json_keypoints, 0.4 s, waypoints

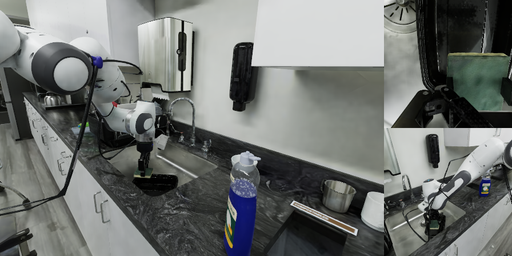R 660 278 -38, -4 4 -100, -70 -72 1, 60. Camera 231 -472 437, 68 68 -28, 72 -70 3
{"arm": {"points": [664.7, 273.8, 81.3, 687.4, 306.7, -38.7, 631.6, 249.4, -38.3]}}

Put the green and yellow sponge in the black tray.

{"arm": {"points": [670.2, 272.8, 8.0, 680.2, 290.6, -111.9, 651.9, 261.7, -111.8]}}
